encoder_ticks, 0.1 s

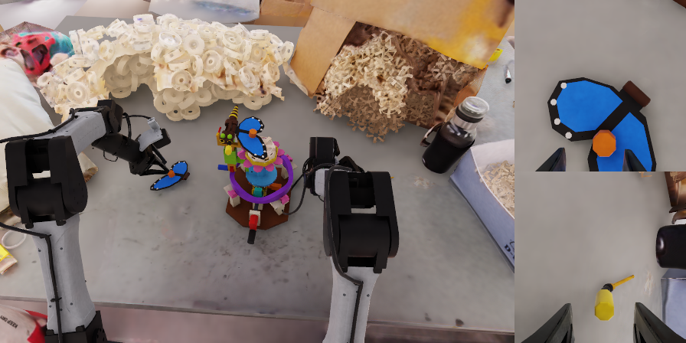R joints 5 126 76 1 44 -38, 515 -301 39, 53 -65 -54, 15 -56 82, 40. L joints 13 134 106 -57 39 70, 478 236 49, 21 -59 -78, -87 -48 13, 37. Camera -48 -95 761, 60 7 -80, 12 -99 0
2109,3486,2911,2063,2549,1619,40,2199,3570,3255,1399,2487,2841,37

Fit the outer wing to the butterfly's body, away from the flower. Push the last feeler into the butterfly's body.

2100,3502,2916,2094,2542,1598,41,2192,3582,3243,1417,2487,2824,37
